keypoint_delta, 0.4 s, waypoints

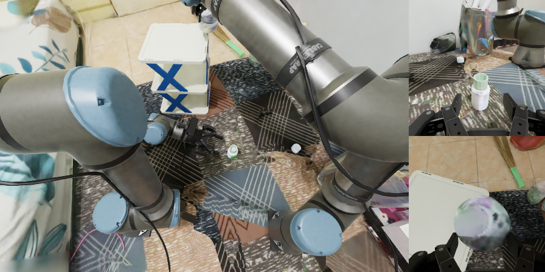R 7 355 670, -13 91 39, 97 4 25, 81. L 40 709 329, 92 29 -25, -26 0 -97, 72. Camera 790, -4 88 47, 100 4 0

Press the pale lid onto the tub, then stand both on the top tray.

R410493515555521449467512456 L500500500499500496501499504
